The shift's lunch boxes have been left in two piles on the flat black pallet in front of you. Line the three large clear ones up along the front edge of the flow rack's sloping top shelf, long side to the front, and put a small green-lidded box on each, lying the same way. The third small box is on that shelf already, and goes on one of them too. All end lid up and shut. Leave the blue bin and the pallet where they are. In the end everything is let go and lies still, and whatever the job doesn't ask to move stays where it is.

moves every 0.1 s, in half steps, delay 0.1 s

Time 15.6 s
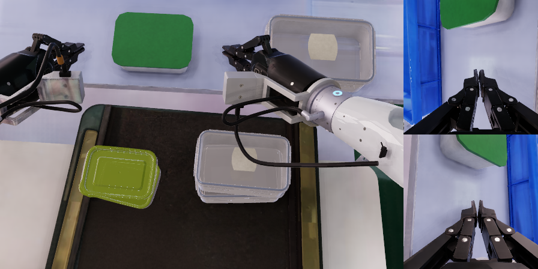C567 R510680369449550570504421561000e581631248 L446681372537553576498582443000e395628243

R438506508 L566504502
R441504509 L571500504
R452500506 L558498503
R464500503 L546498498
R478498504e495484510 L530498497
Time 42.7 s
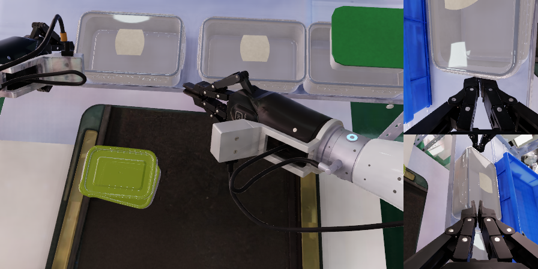C567 R494661338426538555504421561000e602624237 L444680369531569566495570429000e398615253

hold
hold
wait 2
L493482487
L485464471
R502504498 L474448454500500500514
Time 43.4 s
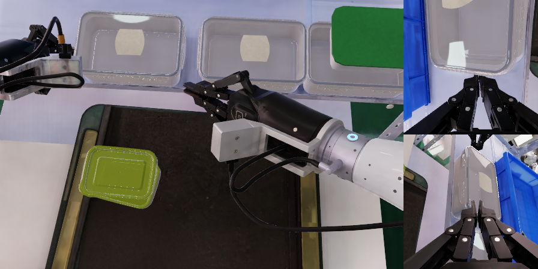C567 R494661338426538555504421561000e602624237 L443679367531569565495570428000e396615251

R506508495 L467438443500500500505
R518532482496500500500 L463464423496502498505
R530552473494500499500 L464492409493504495500
R539574464492500497500 L464536407489504493506
R543576462492502497500 L462566415487504493505
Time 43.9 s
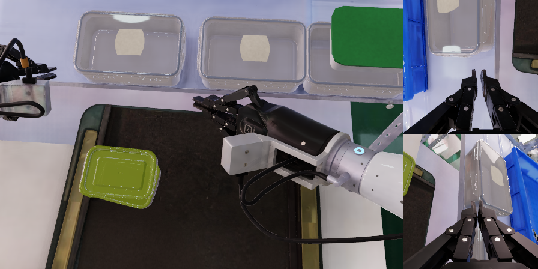C567 R498669334426540554503422562000e604627233 L437671349535570562495567426005e385611239

R545576462492504497500 L466588431488500497508
R541570464494502497500 L469598445488496499506
R537564467494502497500 L477606450488498501509
R539566466494504497500 L478610454488496501506
R539566466493504495500 L478610458488496503508
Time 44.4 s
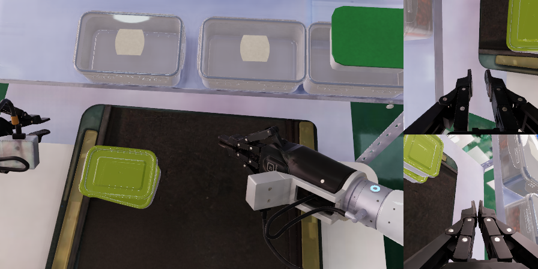C567 R509688325429546553502426567000e608633223 L430693334536575555496560420017e380614228

R539566466493504495500 L478608458488496503506
R535564469495504494500 L482608459490496503508
R535570469493504495500 L484608461490496503505
R531582483495506492500 L490612473490498503505
R524594496495508492500 L493610489494496503500
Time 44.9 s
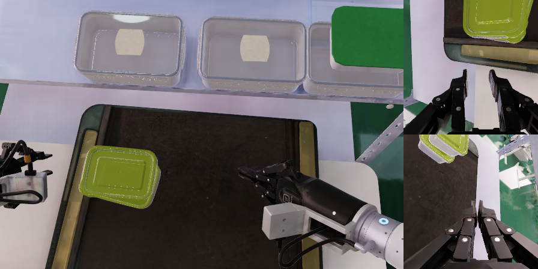C567 R519706317434553553500429571000e609637215 L424720325532581550496553416027e381621225

R507602505497506492500 L502602504498496502500
R497604514499506494500 L507598511498498504500
R494582519499508494500 L507576513
R493562513498508496500 L511556513500498500500
R495530507 L509528509
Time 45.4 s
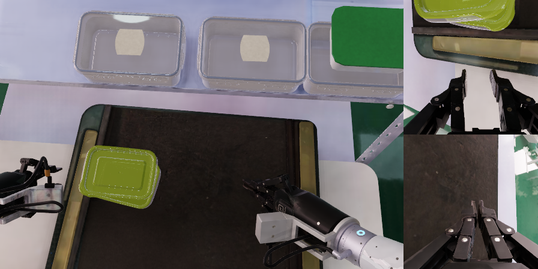C567 R522731320442558557500430571000e601647215 L422744327527583549496552415029e389633229

R496510500 L510510503
R496496504 L504500504
R496496502
R496496502
R496498502
R496498502
R496498502
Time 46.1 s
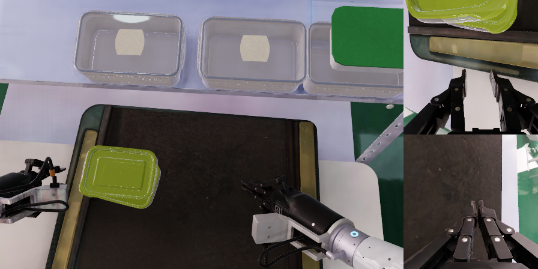C567 R522733320442559557500430572000e599649215 L423746327528583549497552415029e391635231

hold
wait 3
L523504506494508501500
R500500502 L545510510486514501500
L564506518484516499500
R500500502 L566502522486518499500
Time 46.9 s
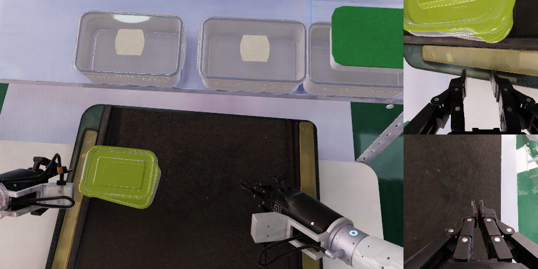C567 R522732320442559557500430572000e598649215 L429748328530587540489545411029e396635238

L564502514492510499500
R500500502 L563500506496504496500
R498500504 L556504497
R499498506 L548504498498500498500
R499498506 L554502501500500498500
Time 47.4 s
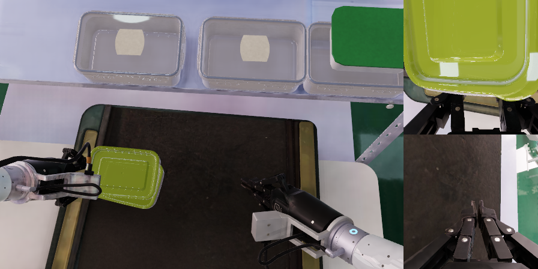C567 R522733321443559557500430572000e598649216 L443749330533588534486541410029e405636247

R499498506 L552502499500498498500
R499500506 L554502497
R499500506 L554504497500500498500
R499500506 L554504497500500496500
R499498506 L554504497500500496500
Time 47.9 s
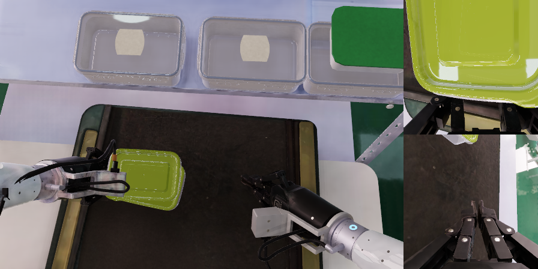C567 R522733323443559557500430572000e597649217 L456749330534587535489541409029e408637248

R499498506 L554504495500498496500
R499498506 L556504497
R499498506 L552504495500502496500
R499498506 L550504498499502494500
L522498498505500491494
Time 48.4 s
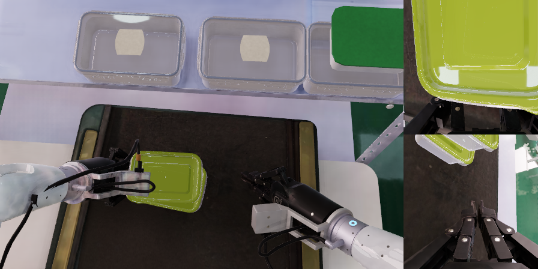C567 R522733325443559557500430572000e596649219 L467750330536586535491541409029e410640248

R498500498 L494492499511502489494
R496502496 L461484491519502486484
R491504495 L447474487524502482487
R484506495500502502500 L444472475526504482488
R480510496 L445472469524502482494
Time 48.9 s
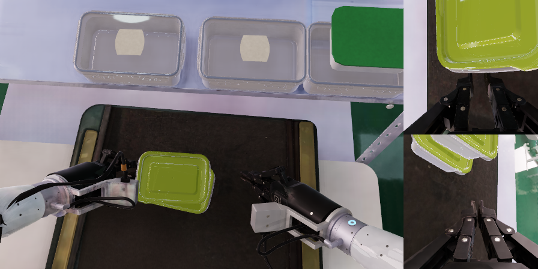C567 R521733325443558558501430571000e595650219 L464740331551570550493561421010e402644235

R477512494 L453476466520502482490
R482510498498502502500 L461480465518502482493
R490508497 L480494476507500489500
R496506496 L496508482
R500506496 L505502493
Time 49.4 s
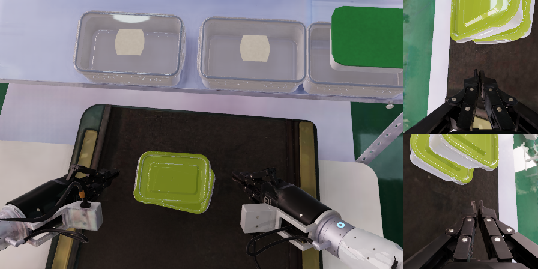C567 R517734325442557558503430572000e594651219 L456735327559557558498572431000e398650222

R500504496 L504500498
R500504496 L502500498
R500504496 L502502496
hold
hold
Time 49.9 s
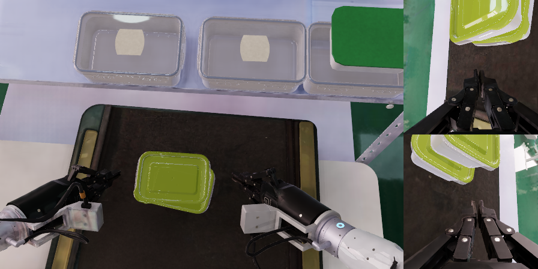C567 R517734325443558558503430572000e593651218 L456735326559557557498572430000e399650221

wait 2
R482504483500500504500 L519502490500504500500
R465508467501498508500 L539506482502508500500
R444506475501498510500 L543508484500508500500
R433498496501498510500 L537506491
R444494507501498506500 L532500499
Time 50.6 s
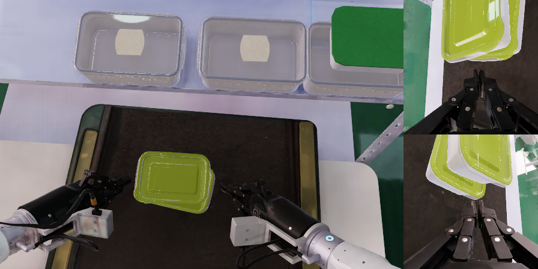C567 R507736320439554557504430571000e590655215 L464737323561557555495572430000e400651221

R462496505498498504500 L532498499
R474496506 L528500496
R476494504500498502500 L524498498
R482474502502496504500 L514478499
R482452500503494506500 L512456495
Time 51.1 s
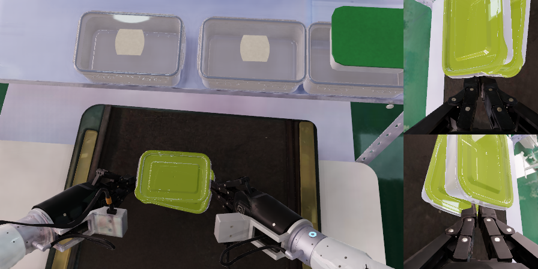C567 R503736321438554557505430572000e587656218 L468736324560557555496572430000e399651220

R484436497501496506500 L512442495
R484436495 L511442493
R484460495502494500500 L512462495
R486484495502494500500 L512484495
R485496491 L513496493
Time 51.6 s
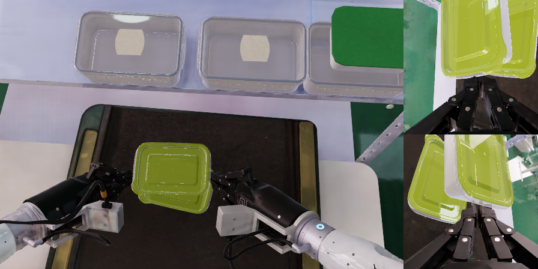C567 R503725322436552556506430571000e593651219 L468726324560557556495572431000e393645219

R485496493 L516496495
R485494493 L516496495
R486494495 L514496495
R486494495 L514496495
R486494495 L514496495
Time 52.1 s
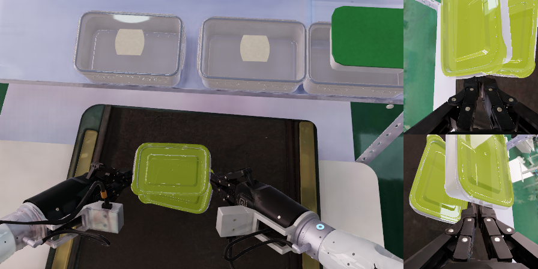C567 R503725322436553556506430572000e594649220 L468726324560558556495572431000e392643220

R488494495 L514496495
R488494495 L514496495
R486494495 L514496495
R486494495 L514496495
R488494495 L514496495
R480470500502496504500 L506470499502504498500
R472444504503494506500 L500444504
R465410511507492507500 L491410511504504496500
R459392512509488507500 L485392513508506495500
R457384510507488507500 L481382514508504495500
R457384510507488507500 L483382514506504495500
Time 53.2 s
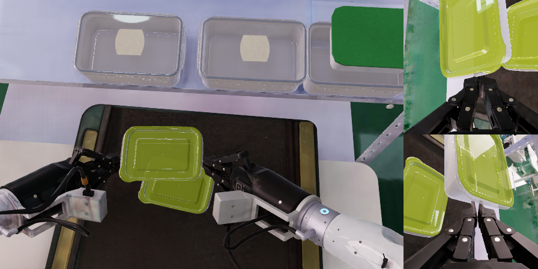C567 R497704326431546555507428569000e597643225 L463705327562554557496575433000e386635220

R459386510509488505500 L481382514506506497500
R459386510507488507500 L481378516508504497500
R459386512509488505500 L482376518508504497500
R459386512507488507500 L481378516508504497500
R457384518507490505500 L480378526508502499500
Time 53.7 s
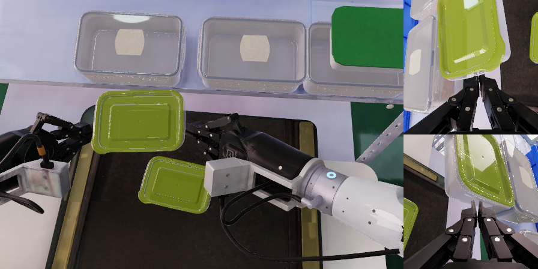C567 R490675331424539552504424564000e599632234 L456677331564550558496578437000e381623222

R456388526504494504500 L479380534506498499500
R463414556507504493500 L484406568508498501500
R471446581505514486500 L490432595508498503500
R482476594506516481500 L503462606504496502500
R491494599504516482500 L512478607
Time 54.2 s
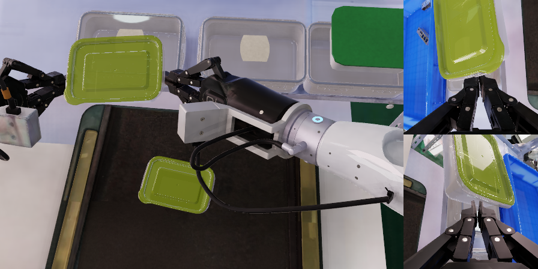C567 R484658345429542557506423563000e593619246 L450661346561551561495579439000e384618232

R494512587501514484500 L517496595504498500500
R493512579501514486500e431484538 L516502587
R493526553501512490500 L513516561502498500500
R491534533501508492500 L512530541
R493532515501504494500 L512530519500498500500
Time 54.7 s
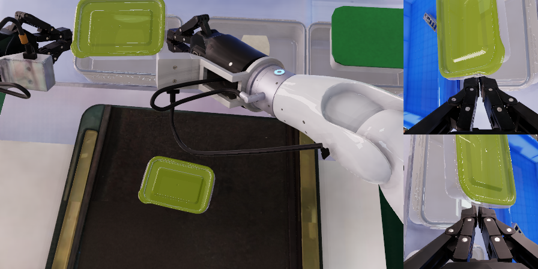C567 R484663365444550566504422563000e579614256 L450664366558551564495580441000e396617249

R490522503 L509524509
R500510500 L498512502500498500500
R510502499 L484508499498496500500
R512496501 L486500501
R508496503 L488500503
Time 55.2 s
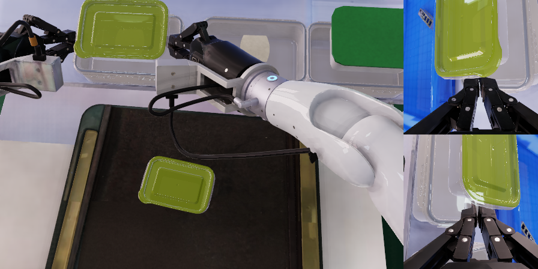C567 R485668366445551567503422562000e577616256 L450668368557551565496580440000e398619250

R502498502 L492502503
R502498502 L492500503
R504498504 L492500503
R504496504 L492500503
R504498504 L494500503
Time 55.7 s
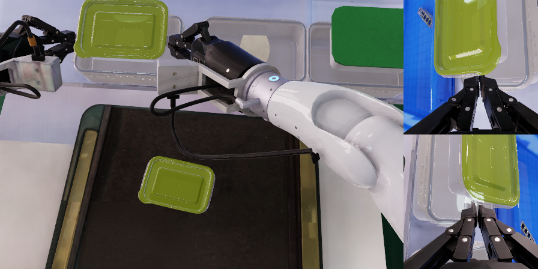C567 R485668366445551567503422562000e577616256 L450669368557551565496580440000e397619250

R504498502 L494500503
L496500502
hold
hold
hold
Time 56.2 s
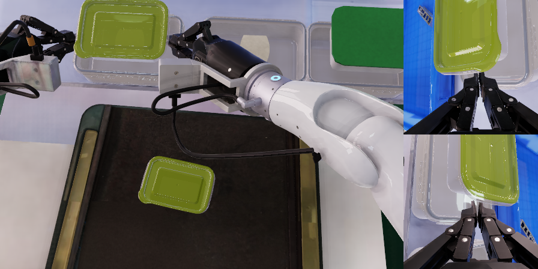C567 R486668366445550567504422562000e580615255 L449669368556551565496580440000e396619249

R513486485498504498500 L484486483
R529472469498506498500 L471470468
R544460452502498498500 L457464450
R555462439498494502500 L454462436
R548482431497488512500 L469484426498502504500
R534500427498480520500 L489506423496502504500
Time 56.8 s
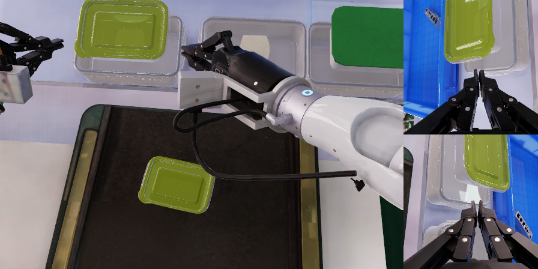C567 R494659352441549564503422562000e592615248 L442659356556551565496580440000e388617239

R535538419492484523500 L507540421494502505500
R537552420492490525500 L511560421493500507500
R534576429493494517500 L514590430493500507500
R533592443491502511500 L515602444495502507500
R530598455492506505500 L516616454490500505500
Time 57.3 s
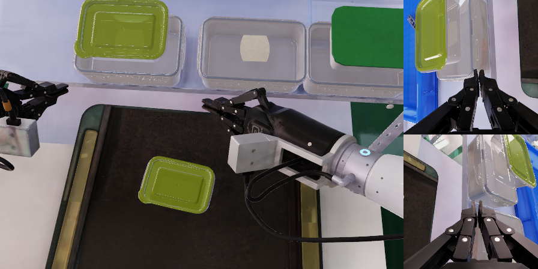C567 R503675333428542556507425565000e605628230 L445674340555555563493578438000e381619225

R528604459494506501500 L519616464492500505500
R527602461494508499500 L521616468494502503500
R531604463494510499500 L523618466492502503500
R529604461496508496500e489552445 L521618466492500501500
R529608461494510499500 L523614468494502501500
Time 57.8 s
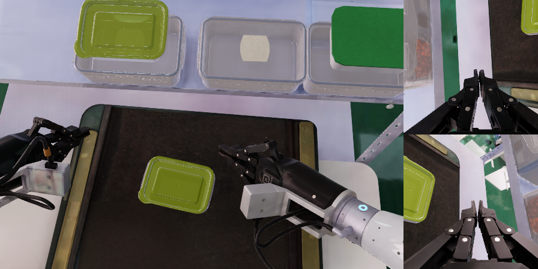C567 R511702323433546558510427568000e605641217 L449701333553560560489575435000e383628221

R525604462496510498500 L523616466492502501500
R525606460492510501500 L525612468492502501500
R523604464494510499500 L524610472494500501500
R523604466494512499500 L524612474494500501500
R516602476494512497500 L521610484494500499500
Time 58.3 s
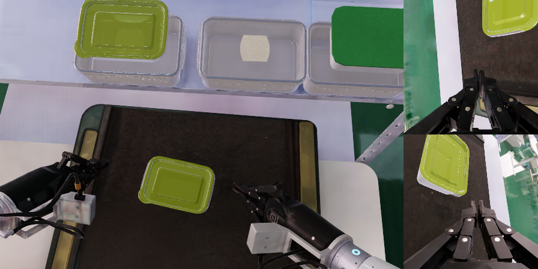C567 R518726315439549562512428569000e598653205 L453726328552564557485573433000e390640220

R513600491493512495500 L518604496494498499500
R505576506495510494500 L514584505496496498500
R503560510496510496500 L513562511
R499528508500506496500 L511530511
R498510500 L512506505
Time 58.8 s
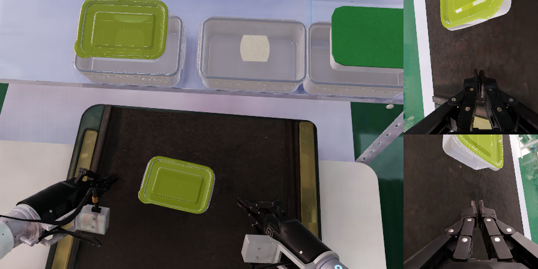C567 R521746314448555565514430570000e587661202 L453748328550566556484571431000e402652224

R496502498 L508496503
R498504498
R498502498 L504498500
R496500498 L506498499
L504500498
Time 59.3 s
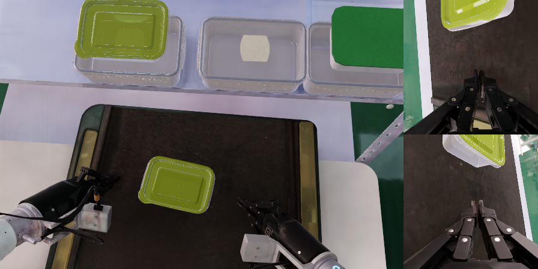C567 R521747315448555566515430570000e586662202 L454748328551565556486571431000e404653225

hold
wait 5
R474502504500498504500 L522502498500502498500
R451504510501496506500 L544504496500506496500
R435502516501498508500 L560504495500508496500
R436500520 L562504494498508496500
